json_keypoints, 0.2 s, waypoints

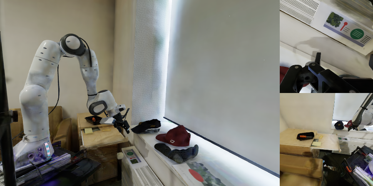R 427 -280 144, 34 -26 -90, 25 95 -18, 84. Camera -380 -821 555, 88 46 -12, 46 -89 2
{"arm": {"points": [385.9, -249.0, 252.3, 413.9, -329.9, 153.4, 439.4, -230.9, 134.3]}}

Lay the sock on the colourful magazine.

{"arm": {"points": [374.2, -318.4, 268.8, 397.4, -403.3, 172.0, 440.6, -310.1, 156.5]}}
